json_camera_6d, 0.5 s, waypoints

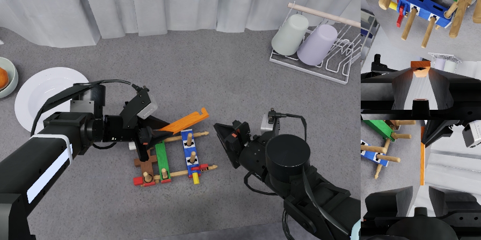R 84 26 585, -56 -46 69, -34 -63 -70, 28. L -32 23 628, 88 3 48, -33 -69 64, 26. Camera 756, 1 -38 -92
{"right": {"position": [0.084, 0.026, 0.585], "rotation": [-0.757, 0.624, -0.195, -0.341, -0.631, -0.697], "gripper": 0.028}, "left": {"position": [-0.032, 0.023, 0.628], "rotation": [-0.350, 0.720, 0.600, -0.325, -0.694, 0.643], "gripper": 0.026}}

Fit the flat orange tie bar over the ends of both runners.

{"right": {"position": [0.079, 0.018, 0.578], "rotation": [-0.746, 0.650, -0.142, -0.334, -0.550, -0.766], "gripper": 0.028}, "left": {"position": [-0.031, 0.024, 0.616], "rotation": [-0.328, 0.709, 0.625, -0.296, -0.705, 0.644], "gripper": 0.000}}
